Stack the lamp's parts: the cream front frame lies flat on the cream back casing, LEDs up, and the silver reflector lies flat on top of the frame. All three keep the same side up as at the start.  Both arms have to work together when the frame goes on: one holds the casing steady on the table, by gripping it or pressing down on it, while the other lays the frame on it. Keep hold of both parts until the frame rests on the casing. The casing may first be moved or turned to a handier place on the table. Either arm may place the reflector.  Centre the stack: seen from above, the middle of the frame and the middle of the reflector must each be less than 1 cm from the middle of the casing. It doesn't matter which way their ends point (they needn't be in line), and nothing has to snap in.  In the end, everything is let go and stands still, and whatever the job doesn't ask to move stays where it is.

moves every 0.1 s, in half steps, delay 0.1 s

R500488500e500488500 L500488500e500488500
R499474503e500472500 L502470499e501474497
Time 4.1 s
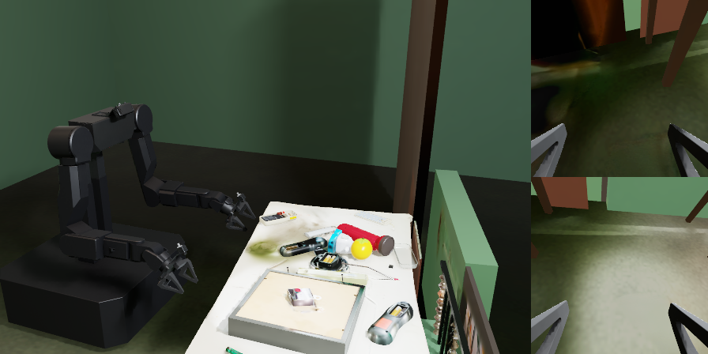C520 R437738637575554463465485408099e324714672 L486738764582554478466514407099e378714811

R499460503e500460500 L503458501e501460497
R501448502e500448500 L502446499e501448497
R501438502e500438500 L502438499e501438497
R501432502e500430500 L502430499e501432497
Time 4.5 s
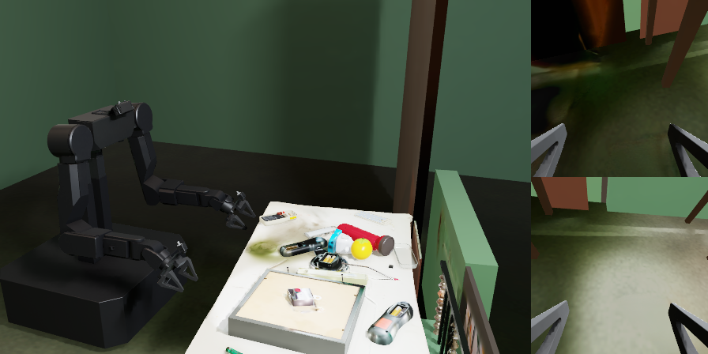C520 R436735637575555463465485408099e324711672 L486735764581554478466514407099e378711811

R501424502e500424500 L502422499e501424497
R503418501e501416502 L504418499e501416497
R503414501e501408502 L504418499e501408497
R502416499e501400502 L502418499e499400496
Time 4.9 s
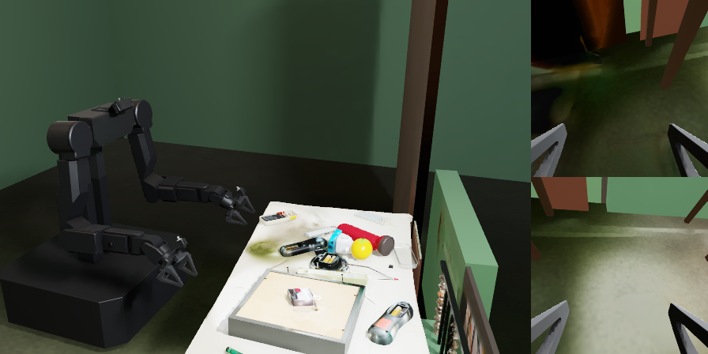C520 R436729638574555463465485408099e324708672 L486729764581555479466514407099e378708812

R504414499e500392504 L501418497e498394494
R504414499e501386508 L503418497e495386491
R504412499e502378510 L503418497e494378489
R506410498e502370510 L503416497e493372488
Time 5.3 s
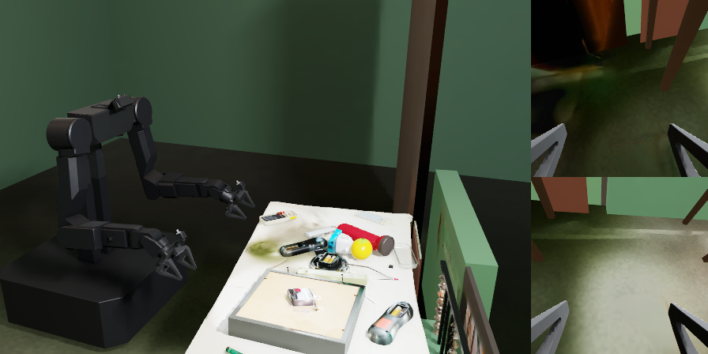C520 R436723638574556463465485408099e324705671 L485722764581555479466514407099e379705812

R507424497e502378512 L505428496e493378488
R507438497e504384516 L505442496e492384484
R506434500e505376518 L505440496e492378484
R506440498e504382516 L504446499e492384484
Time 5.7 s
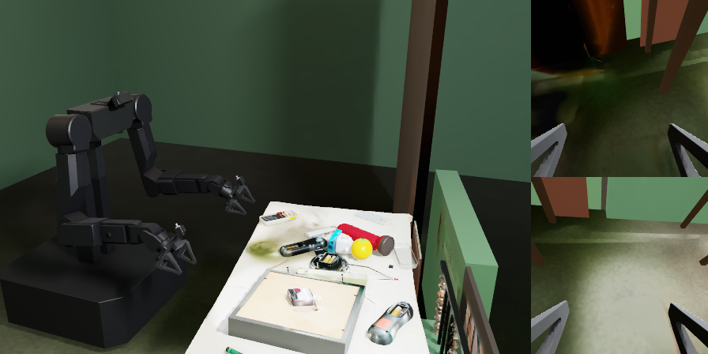C520 R436719638575555463465485408099e324702671 L485718764582554479466514407099e379702813

R506432500e505374518 L505438496e492376484
R506438500e505380518 L504444499e492382484
R506430498e505372518 L505436496e492374484
R506436498e505378518 L506442498e492380484
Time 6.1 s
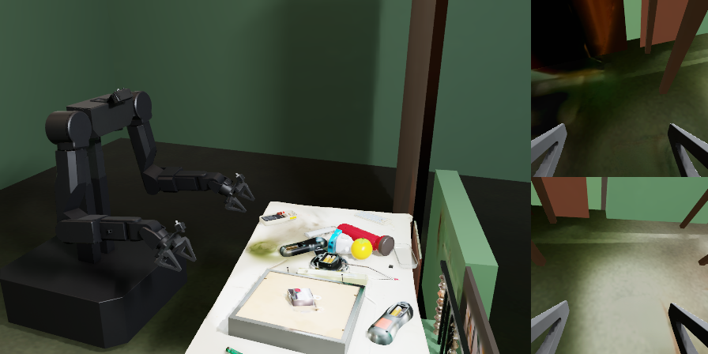C520 R436716638574555463465485408099e324699671 L485715764581554479466514407099e379699813

R507442497e505384518 L505448496e491386482
R506434498e505376518 L506440498e491378482
R504440499e505382518 L504446499e491384482
R506432498e505374518 L504438499e491376482
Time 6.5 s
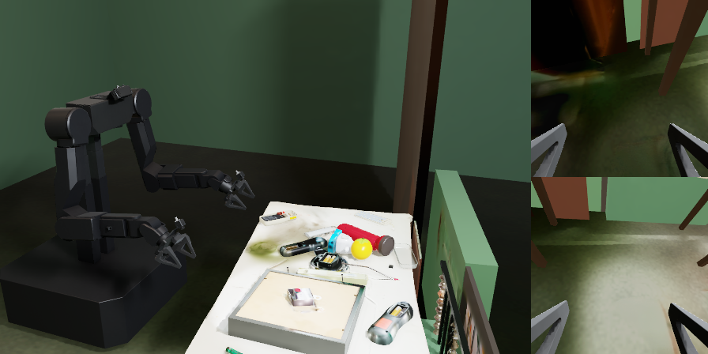C520 R436713638575555463465485408099e324696671 L485712764581554479466514407099e379696813

R506438498e505380518 L504444499e491382482
R506430498e505372518 L506436498e491374482
R506436498e505378518 L504442499e491380482
R508442499e505384518 L506448498e491386482
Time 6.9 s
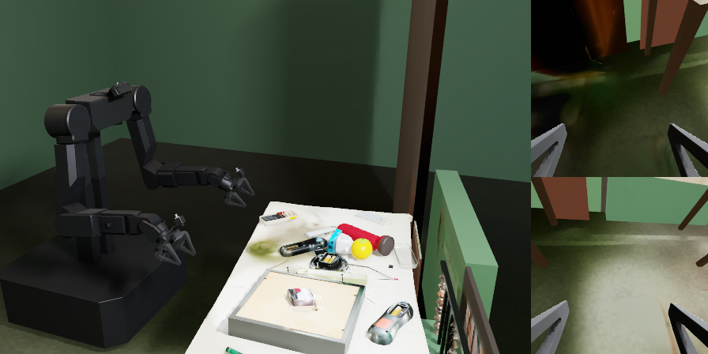C520 R436710638574555463465485408099e324693671 L485710764581555479466514407099e379693813

R506434498e505376518 L506440498e491378482
R504440500e505382518 L504446499e491384482
R506432498e505374518 L504438499e492376484
R506438498e505380518 L504444499e491382482
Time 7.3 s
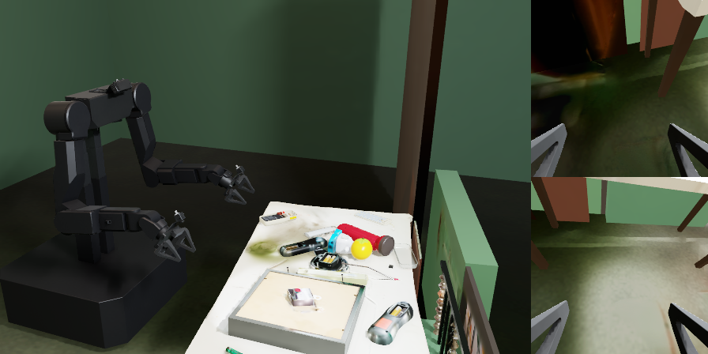C520 R436707638575555463465485408099e324690671 L485706764581554479466514407099e379690813

R506430498e505372518 L506436498e491374482
R506436498e505378518 L504442499e491380482
R507442497e505384518 L506446498e491386482
R506434498e505376518 L506440498e491378482
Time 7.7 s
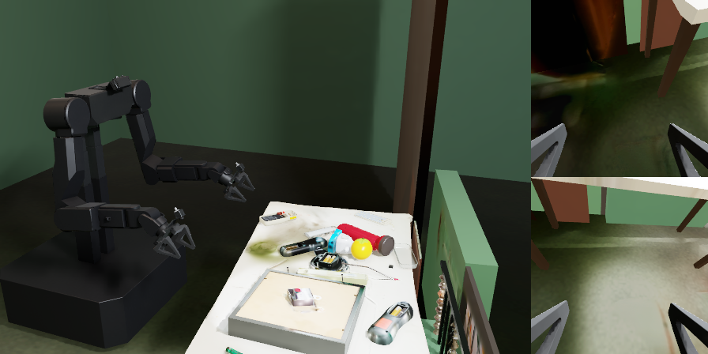C520 R436703638575555463465485408099e324687671 L485703764582554479466514407099e379687813

R504440499e505382518 L504446499e491384482
R506432498e505374518 L504438499e491376482
R506438498e504380516 L504444499e491382482
R506434498e505376518 L506440498e491378482
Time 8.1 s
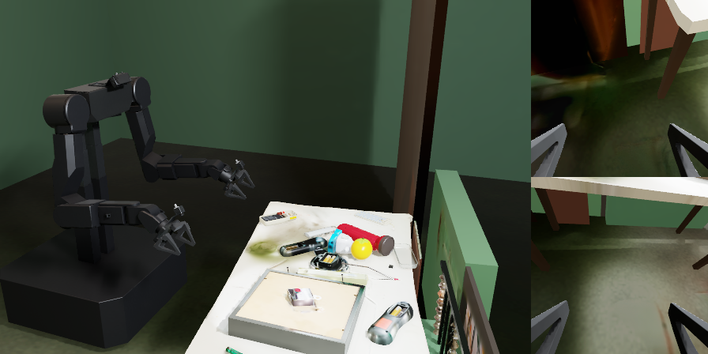C520 R436701638575555463465485408099e324684671 L485700764581554479466514407099e379684813

R506440498e505382518 L504446499e491384482
R506446498e505388518 L506452498e491390482
R506452498e505394518 L504458499e491396482
R504458500e504400516 L503464501e492402484
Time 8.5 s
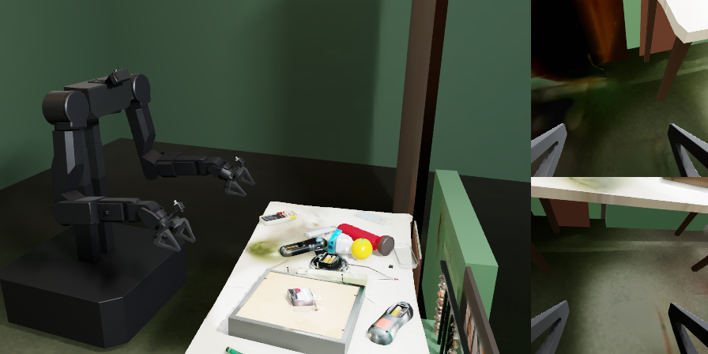C520 R436698637575554463465485408099e324681671 L486698764582553478466514407099e379681813

R504462500e504406516 L503466501e492406484
R502462499e503412514 L502468499e492412484
R502462499e503418514 L501468497e492418484
R503464503e503424514 L501466497e492424486
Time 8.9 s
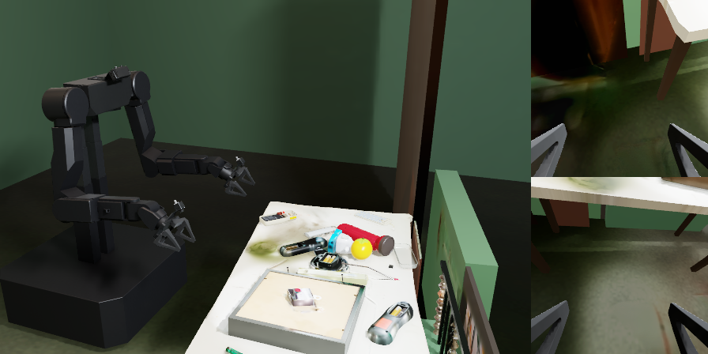C520 R436698637575554463465484408099e324678671 L486698764581554478466514407099e379678813

R503466503e503430514 L503464501e493430488
R503466501e502436512 L501464504e495434491
R500466500e501440508 L501464502e495440493
R499464498e500446506 L500466500e496446495
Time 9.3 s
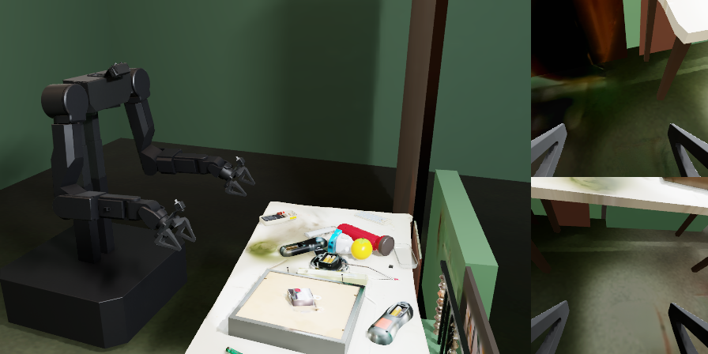C520 R437697637575554463465484407099e324675672 L486697764581554478466514407099e378675811

R500466500e500452506 L500468500e496450495
R501468502e500456504 L500468500e497456499
R500468500e501462502 L500468500e497462499
R500472500e500468500 L500470500e498468501
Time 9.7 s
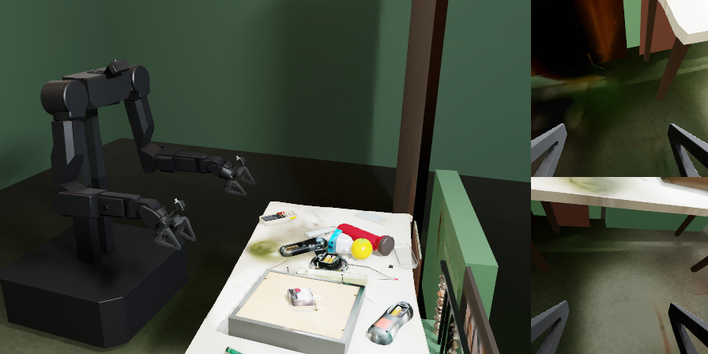C520 R437696637575555463465485408099e324673672 L486696764581554478466513407099e378673811

R500476500e498474501 L500476500e498474501
R500484500e498480501 L500482500e498480501
R500488500 L500488500
R500494500 L501494497
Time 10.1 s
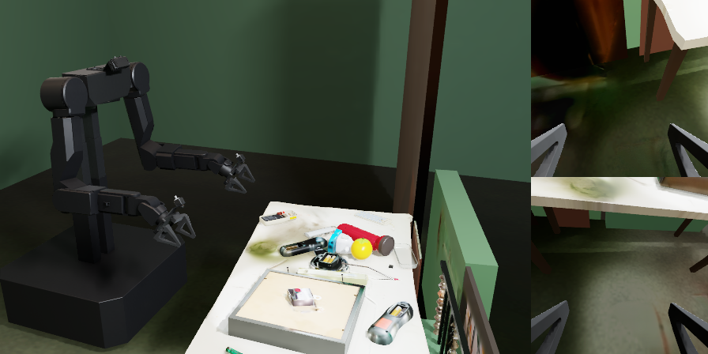C520 R436694637575555463465485408099e324670672 L486694764581555479466513407099e378670811

L501496497
L499496498
L501496497
L501496497
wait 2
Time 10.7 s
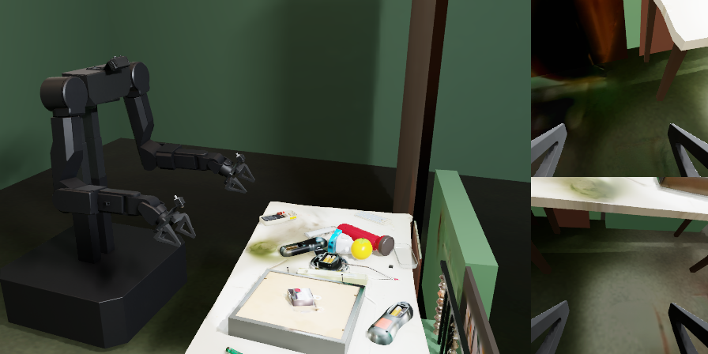C520 R437694637575555463465485408099e324670672 L486694764581554478466513407099e378670811

hold
R480490520501494502500 L501488502501502502500
R461482543501488504500 L500476504500506506500
R444478555503484501500 L505462507500506504500
R454494537501490504500 L513464512
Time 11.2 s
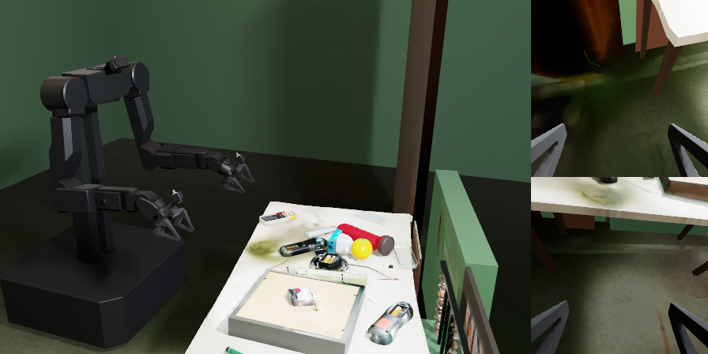C520 R431690645577556469472486405099e319670673 L485691763578558476463513408099e379670812

R456490532500490504500 L513466512500502500500
R457480544501486504500 L506470511500504506500
R443478554501484504500 L511460517500504504500
R457494538501490504500 L514464514
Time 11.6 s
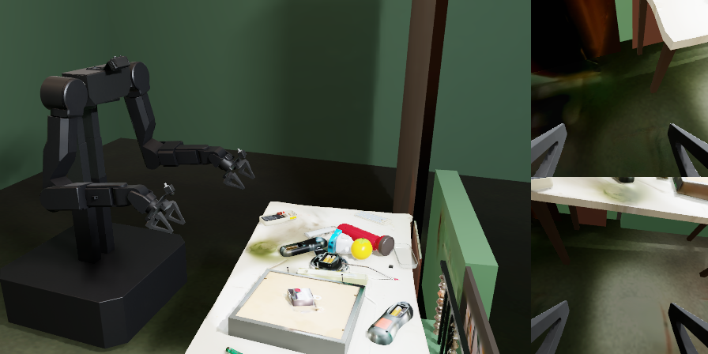C520 R424686652578557476480487403099e310669674 L485687764574562474459511409099e382669814

R458490537501490504500 L514468514500502500500
R455482545501486504500 L506472511500506504500
R440480555501482504500 L513464517501504504500
R457494538501488504500 L515468516
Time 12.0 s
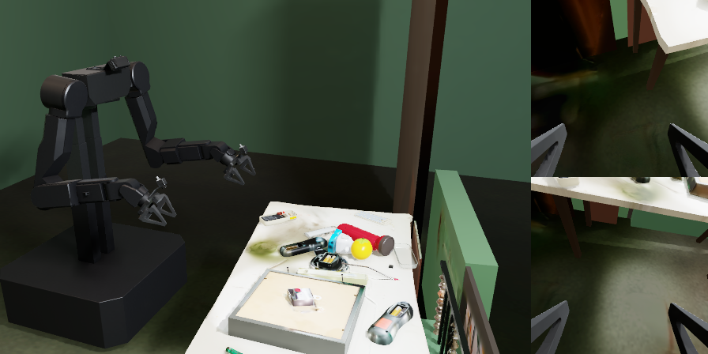C520 R416683661579559483488488401099e302668675 L486684765571565472456510411099e384667816

R460488536500490504500 L512468510498504501500
R456484547502486506500 L505472509498506505500
R441480559503482503500 L514466520501504504500
R456492536500490504500 L514470514
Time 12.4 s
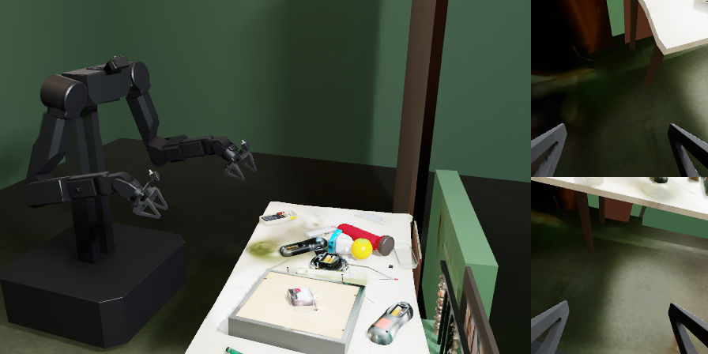C520 R410680668579560490496489401099e296666675 L486681766567568469452508413099e387666817

R464490539501490504500 L513472512500502500500
R463484555503484503500 L508476510500504504500
R451484568503482507500 L515468516500504504500
R463492544502488506500 L515472516
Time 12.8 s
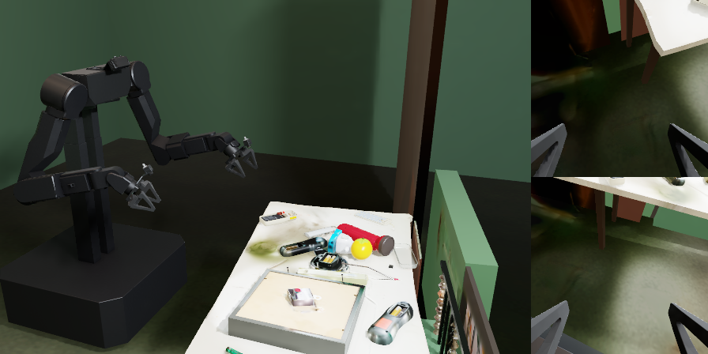C520 R402677678578562498505491401099e289663676 L488677766563570467449506414099e391664819

R484488549503484503500 L512474515501502502494
R487492563502478506500 L509478512500504506494
R491488572504476505500 L516470513501504504500
R503488570504476505491 L517470517501504504500
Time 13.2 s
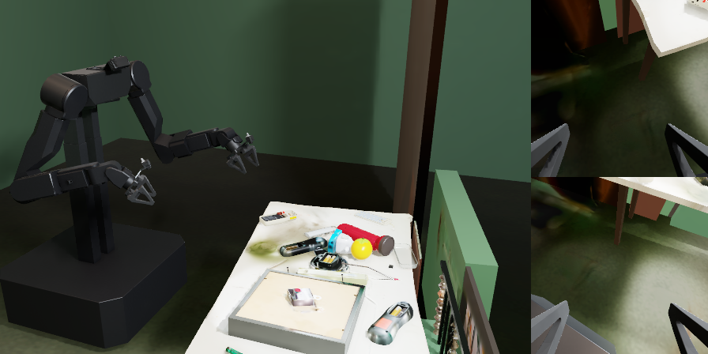C520 R400676688575565509517493402099e289663675 L488674767560573466446505416093e394663820

R516490571504474505491 L515476516500504506500
R527486567504476500495 L515482518500504506500
R524490540504486499500 L514486514
R515498539505488502495 L510492515501500504492
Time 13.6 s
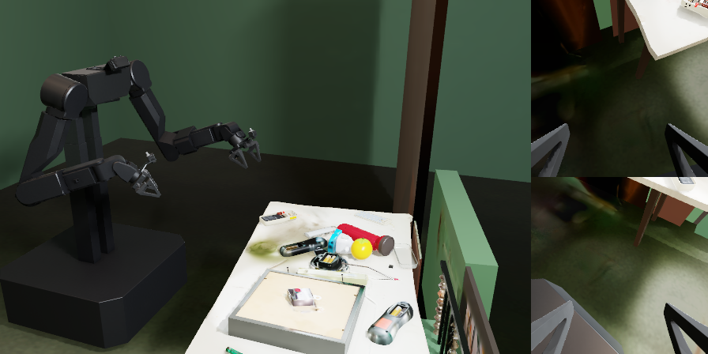C520 R403674701571567522533496406089e296665674 L490670768556575464443503418091e398660822

R515504539504488505495 L507494512500502506492
R521498537503488503500 L511490513
R518498532503490501500 L512490515501500502500
R514500525503492501500 L509496512e513484518
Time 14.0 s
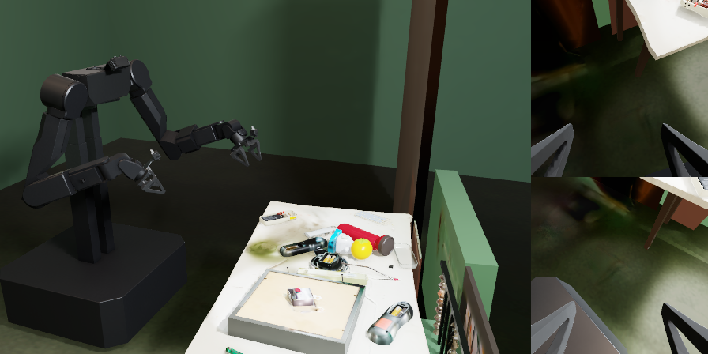C520 R405673706569567527539497408085e300667675 L490669768553576463441502419085e400659823

R510502522503494503500 L509496512500500504500e512484521
R510500520 L506498511
R512500519503494501500 L506498504
R510500520503494501500
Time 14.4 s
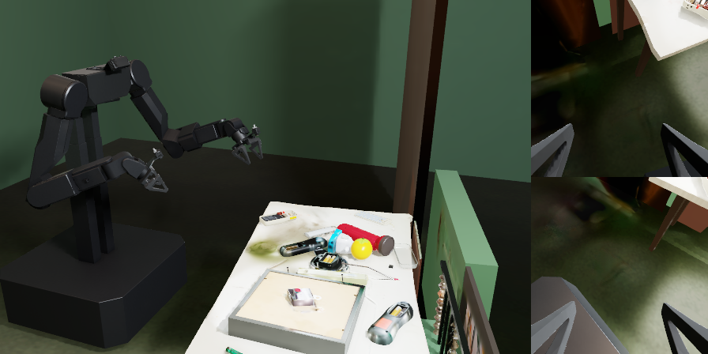C520 R406673710567568531543499410085e303668675 L492667770553576463442501419085e402657824

R512500515502494499500 L501500502501502504500
R509500512 Le511484517
R505502509 L503498503e511484517
R504502505 L503502507
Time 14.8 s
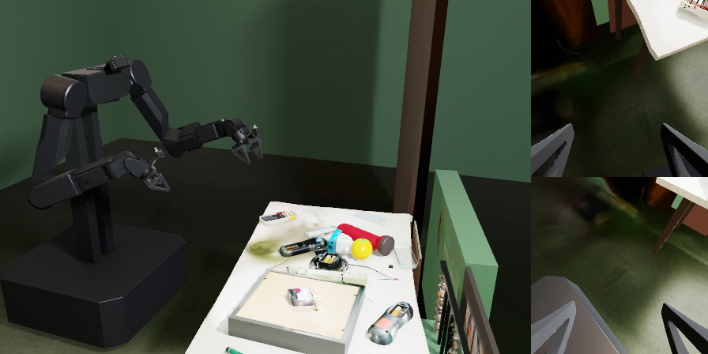C520 R407673711566568533545499411085e304668675 L492668770552577463441501419085e403657825

R504502505
R504502505
R504502505
R503500503
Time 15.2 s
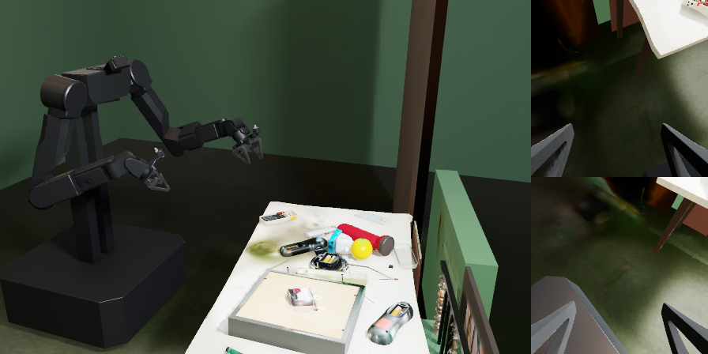C520 R407674712566568533545500411085e304668675 L492668770551578463441501419085e403656826

hold
B505500500
B510501499
B515501498
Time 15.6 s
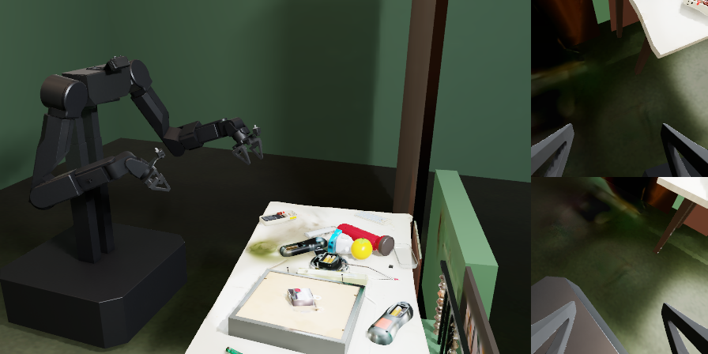C520 R407674712566568533545500411085e305668675 L492668770551578463441501420085e404656826

B519501497
B520502497
B520502497
B520502496
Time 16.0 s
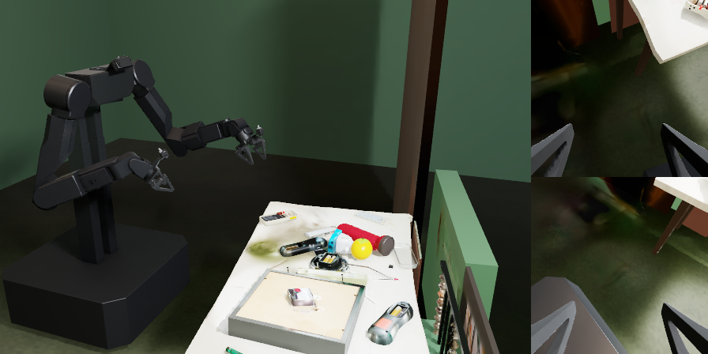C520 R412673710566568533545500411085e310668673 L497668768551578463440501420085e409656824

B520502496
B520502496
B520502496
B520502497
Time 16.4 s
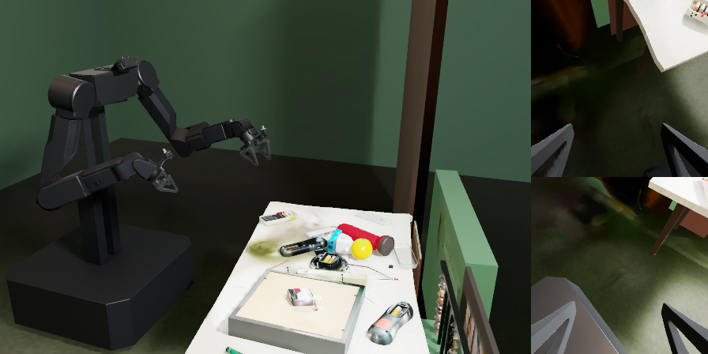C520 R416673708566568532544500410085e313668672 L501668765551578463440501420085e413656822

B520503497
B520503497
B520503496
B520502496
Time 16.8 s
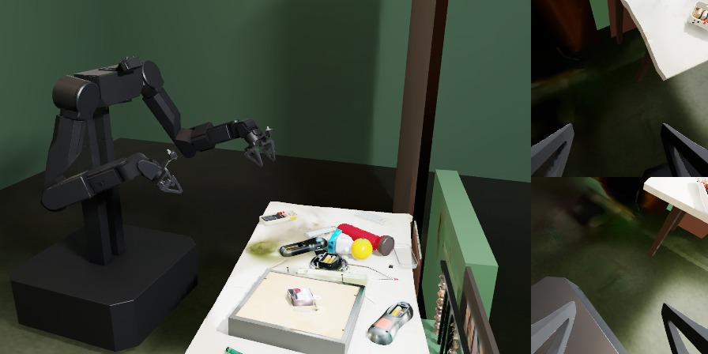C520 R420673706566568532544500410085e317668671 L506668763550578462439501421085e418656820

B520502496
B520502496
B520502497
B520502497
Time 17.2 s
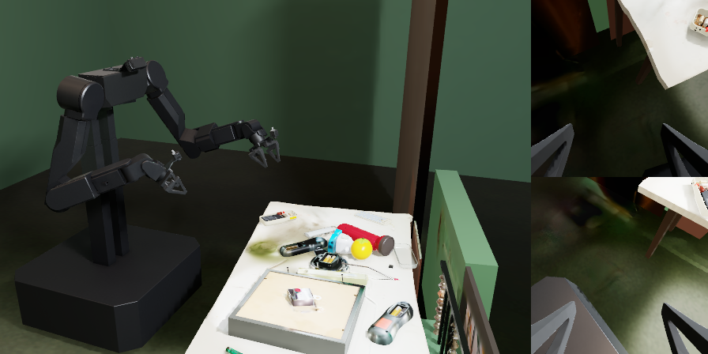C520 R425673703567568531543500410085e322668669 L511668759550578462439501421085e424656818

B520502497
B520502496
B520503496
B520503496
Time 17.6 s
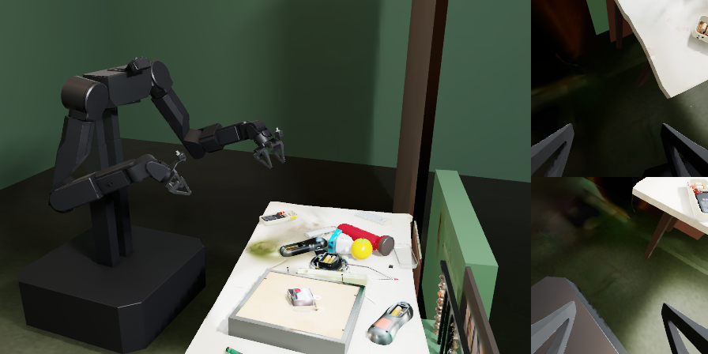C520 R430673701567568531542500409085e326668668 L516668757550578461438501422085e429656816

B520503497
B520502497
B520502497
B520502496
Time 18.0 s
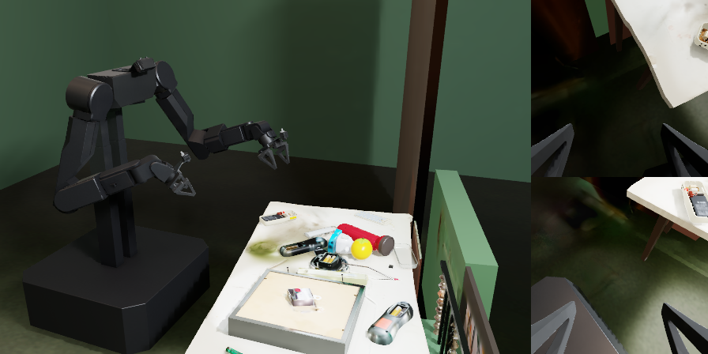C520 R434673699567568531542500409085e330668666 L521668754550578461438501422085e435656814

B520502496
B520502496
B520502496
B520502496
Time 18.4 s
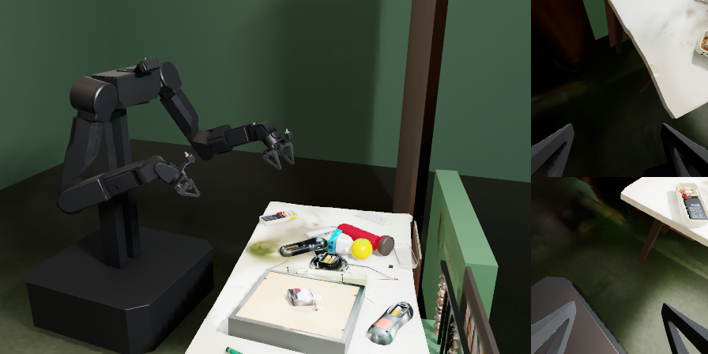C520 R438673697567568530541500409085e334668665 L526668751549578461437501422085e440656811

B520503497
B520503497
B520503497
B520502497
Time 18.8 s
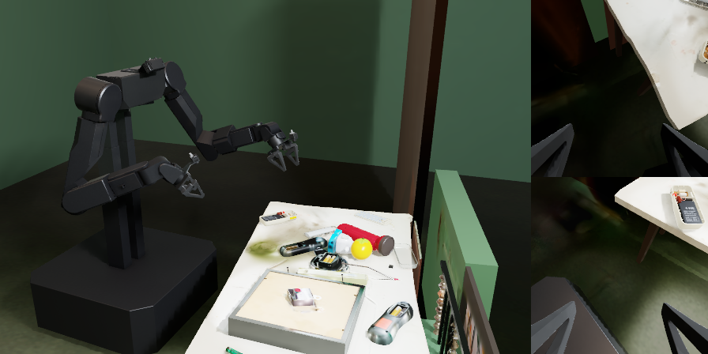C520 R442673695567568530541500409085e338668663 L530668749549578460436501423085e444656809

B520502496
B520502496
B520502496
B520502496
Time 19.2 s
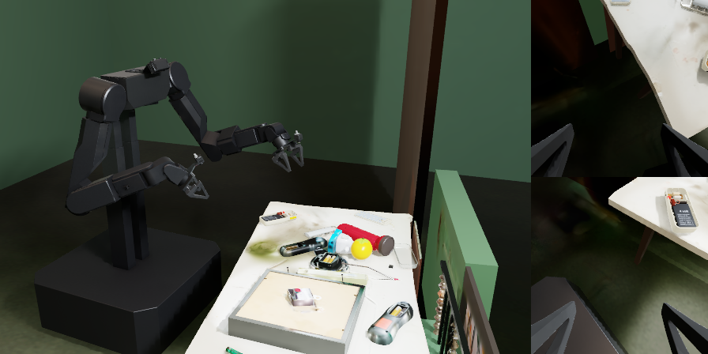C520 R446673692568568529540500408085e342668662 L535668746549578460436501423085e449656807

B520502497
B520502497
B520502497
B520502496
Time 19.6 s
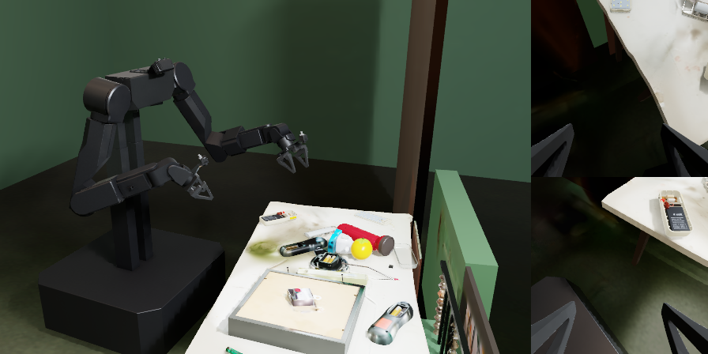C520 R451673690568568529539500408085e347668660 L540668742548578460435501424085e455656804

B520502496
B520502496
B520503496
B520503497
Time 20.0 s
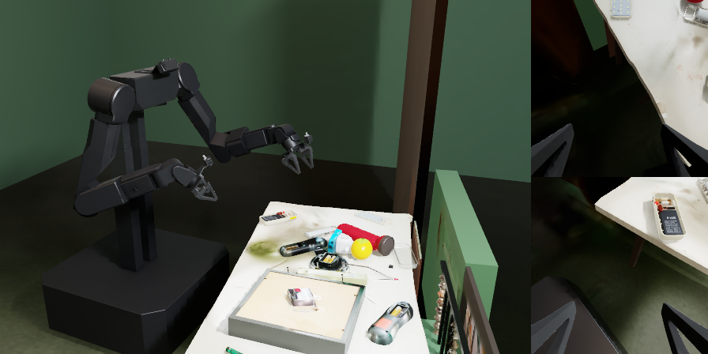C520 R456673687568568528538500408085e351668658 L544668739548578459435501424085e460656802

B520502497
B520502497
B520502496
B520502496
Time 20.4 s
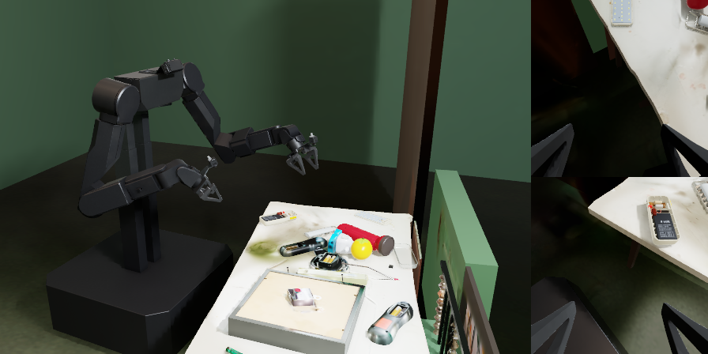C520 R460673685568568528538500407085e355668657 L549668736548578459434501425085e465656800

B520502496
B520502496
B520502496
B520502497
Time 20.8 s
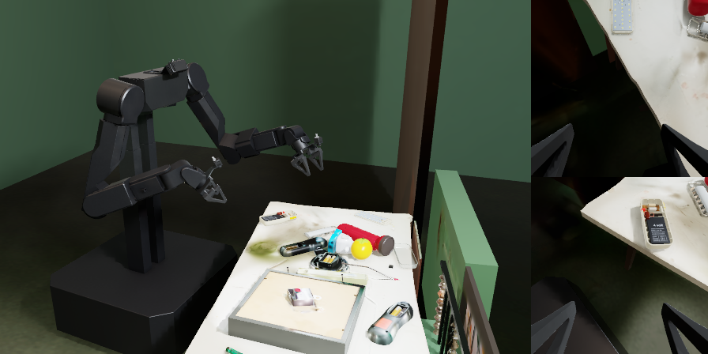C520 R464673683569568527537500407085e359668655 L554668733548578459434501425085e470656797

B520502497
B520502497
B520502496
B520501496
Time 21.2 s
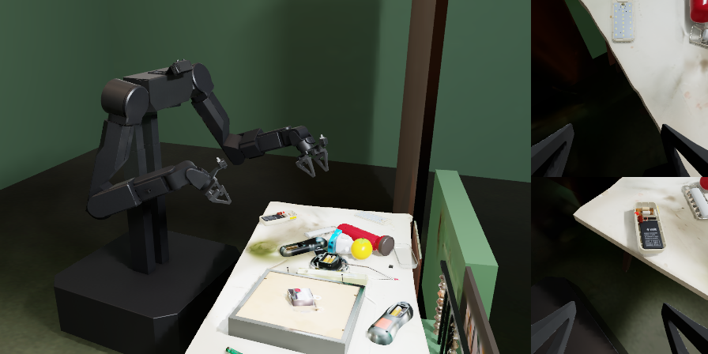C520 R468673681569568527537500407085e362668654 L558668731547578458433501426085e475656795

B520501496
B520501496
B520501497
B520501497
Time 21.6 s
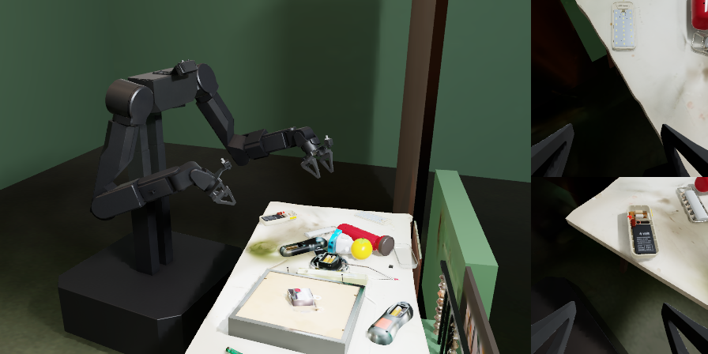C520 R473673678569568526536500407085e367668652 L563668727547578458433501426085e480656792

B520501497
B520501496
B520501496
B520501496
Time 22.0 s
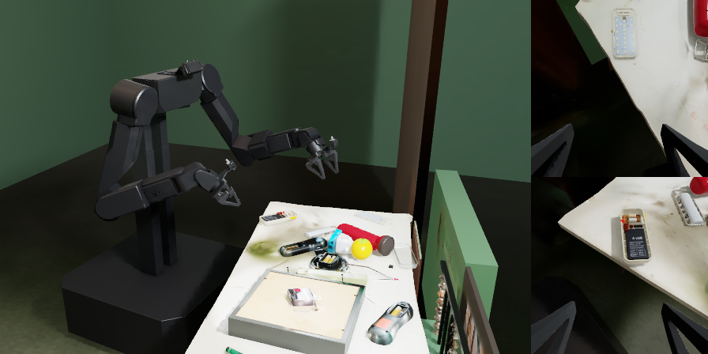C520 R476673676569568526535500406085e370668651 L567668724547578458432501427085e485656790

B520501497
B520501497
B520501496
B520501496
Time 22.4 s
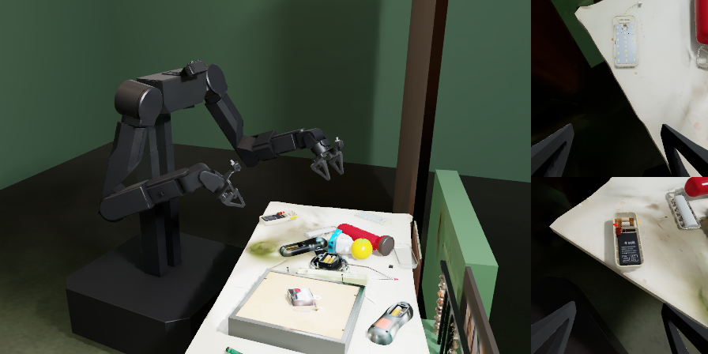C520 R481673673569568525534500406085e375668649 L572668721546578457432501427085e490656787

B521501496
B521500496
B521500497
B520500497
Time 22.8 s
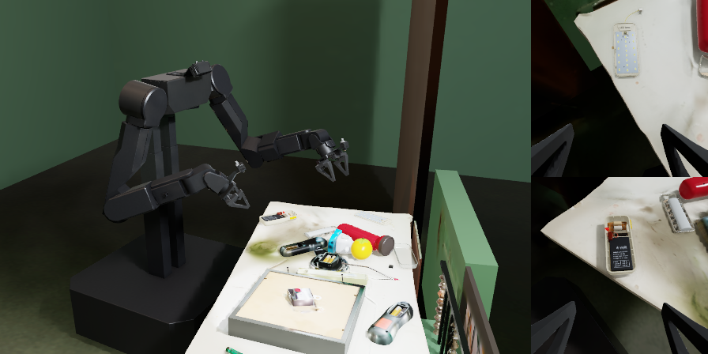C520 R485673671569568525534500406085e378668647 L576668718546578457431501428085e495656785

B520501497
B515501498
B510500498
B506500499
